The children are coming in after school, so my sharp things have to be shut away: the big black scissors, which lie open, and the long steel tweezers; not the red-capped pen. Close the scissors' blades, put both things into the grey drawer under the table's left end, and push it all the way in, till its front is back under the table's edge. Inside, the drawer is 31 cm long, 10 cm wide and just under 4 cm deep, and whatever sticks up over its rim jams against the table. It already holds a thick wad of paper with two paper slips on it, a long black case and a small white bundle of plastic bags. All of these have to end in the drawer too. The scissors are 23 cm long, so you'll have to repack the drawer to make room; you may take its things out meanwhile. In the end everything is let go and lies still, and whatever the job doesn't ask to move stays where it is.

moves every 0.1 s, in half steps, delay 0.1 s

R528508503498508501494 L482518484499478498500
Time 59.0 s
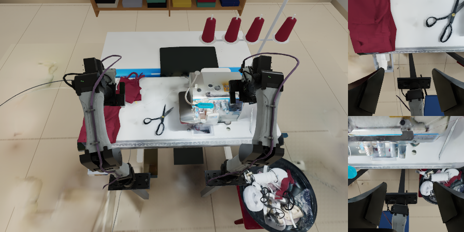C559 R576667368499590544600499506087 L431666363501589545600499501087

R557514502497514500494 L462536467499456496500
R602528504493528501487 L437564430495432494489
R630538506490536503490 L421570405495416497489
R648546512490542503483 L412574394496408498486
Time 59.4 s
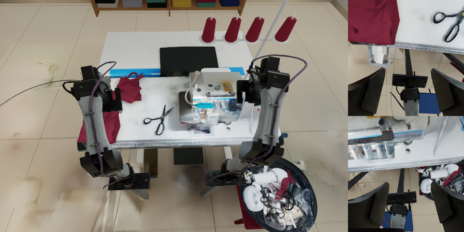C559 R589670368506591540599499490073 L424678353494593537596496527077

R652544517493542504489 L409578396496404498492
R646552529496536501482 L410590403496404498487
R644558542499532498488 L415600407496406498492
R614580556499520498490 L424610412497410500491
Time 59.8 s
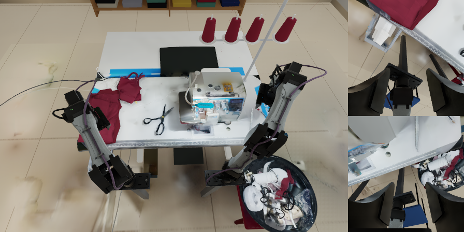C559 R611680369510594531595500468054 L411692337483595525575496566064

R593600566497510497500 L430614415500412500500
R556620571494500499495 L439622420501416502494
R532638567490494500500 L443628425503420503500
R516644560484490503500 L463634427499426498495
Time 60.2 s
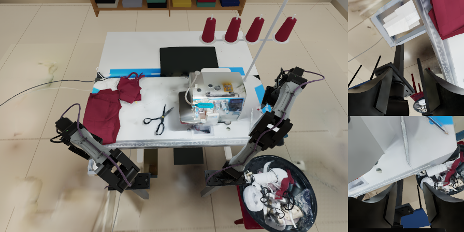C559 R623697378510596527593501462046 L403714321481598511538497592056

R508640556484488503500 L476634427498430494500
R501612548488488502500 L491612440495444491500
R498588535488490502500 L502590449494456489500
R503548519494494499500 L497546474497474497500
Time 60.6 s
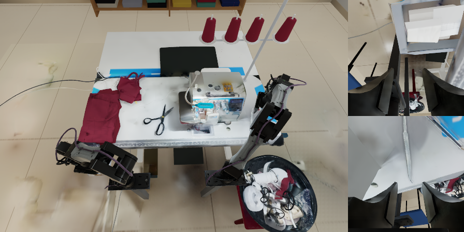C559 R624718385505598519594502466045 L402735309487599502505498600052

R503524510496494498500 L494522487498484501500
R501508504497496497500 L495506494497492503500
R498506501496496498500 L502504493497494500500
R499506498496496498500 L508504491497494497500
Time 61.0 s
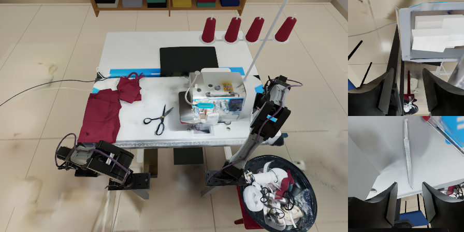C559 R624722387504598519594502466045 L400739308486599502498498600052

R499506498496496498500 L511504491496494495500
R499506498496496498500 L511504491496496495500
R499506498 L509502492
R499504498 L508502494
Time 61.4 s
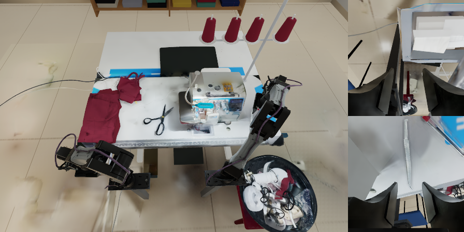C559 R624722387505598518595501468045 L400739307486599501497499600052

L505502496
L506502498
L504500499
L504500499
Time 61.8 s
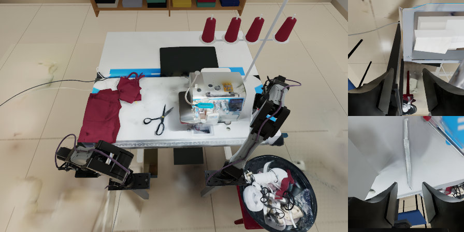C559 R624723387505598517595501468045 L401739307486599500496499600052

hold
L504500499
L504500499
hold
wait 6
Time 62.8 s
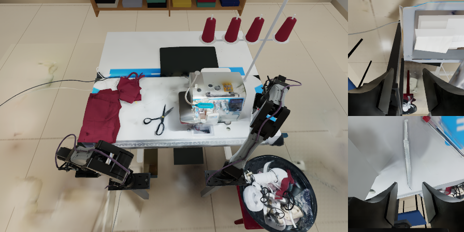C559 R624723388506598518595500468045 L401739307487599500496499600052

hold
R504526507503496497500 L498528504501500504500
R510552515509494495500 L494556508502500509500
R501582502503492497500 L492562509502500509500
R492602484497492503500 L477550514503498513500
R491582486497494503500 L460534518505500519500
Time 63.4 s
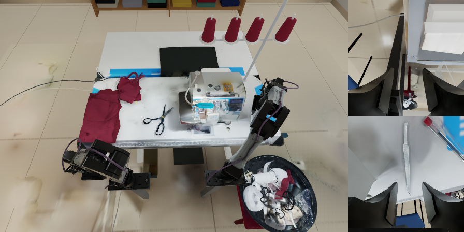C559 R624729387506598519595500470045 L406747305493600498496501600052

R496560493 L460528518505500519500
R498538501 L469528513504500515500
R498530501 L482528510502500509500
R496532495 L484524508502500506500
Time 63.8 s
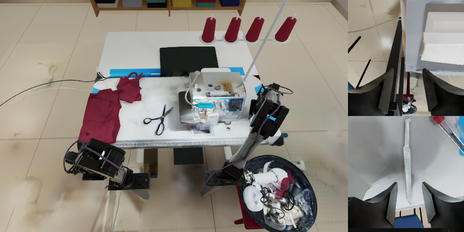C559 R624737386505598518596500472045 L405751306490600499495500600052

R492534491498498504500 L484522508502500509500
R491532489 L481520505500500510500
R491526489 L481518503499500511500
R491520489 L481520503499500511500
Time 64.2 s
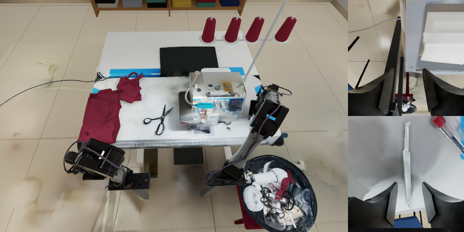C559 R624739387506598518596500472045 L405751306491600501495499600052

R491518489 L481520503499500511500
R493518488 L481520503499500508500
R493518488 L481520503498500510500
R494514489 L481518503499500511500
